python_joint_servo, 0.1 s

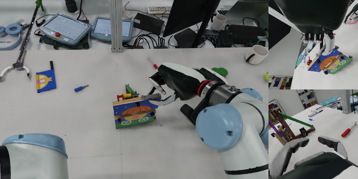R joints 48 -73 89 -199 -78 -23, 683 -319 115, 10 99 -10, 92 -13 -38, 24, tips 24 110 202, 29 146 205, 11 102 144, -14 105 142, -31 108 141. L joints -13 -184 -56 -52 -38 -97, 494 -113 245, -12 70 -71, 99 15 -2, 16, tips -28 103 208, -31 134 209, -15 98 148, 10 103 143, 26 109 141. Camera 189 -13 804, 52 -6 -85, -5 -100 4
right.servo_j([0.846, -1.272, 1.560, -3.474, -1.360, -0.393])
right.gripper.move(0.024)
right.move_thumb(0.024, 0.110, 0.202)
right.move_index(0.029, 0.146, 0.205)
right.move_middle(0.011, 0.102, 0.144)
right.move_ring(-0.014, 0.105, 0.142)
right.move_little(-0.031, 0.108, 0.141)
left.servo_j([-0.226, -3.205, -0.982, -0.902, -0.663, -1.700])
left.gripper.move(0.016)
left.move_thumb(-0.028, 0.103, 0.208)
left.move_index(-0.031, 0.134, 0.209)
left.move_middle(-0.015, 0.098, 0.148)
left.move_ring(0.010, 0.103, 0.143)
left.move_little(0.026, 0.109, 0.141)

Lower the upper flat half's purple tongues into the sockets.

right.gripper.move(0.029)
right.move_thumb(0.024, 0.111, 0.202)
right.move_index(0.029, 0.145, 0.205)
left.servo_j([-0.227, -3.207, -0.975, -0.905, -0.664, -1.702])
left.gripper.move(0.000)
left.move_thumb(-0.028, 0.102, 0.209)
left.move_little(0.026, 0.109, 0.140)
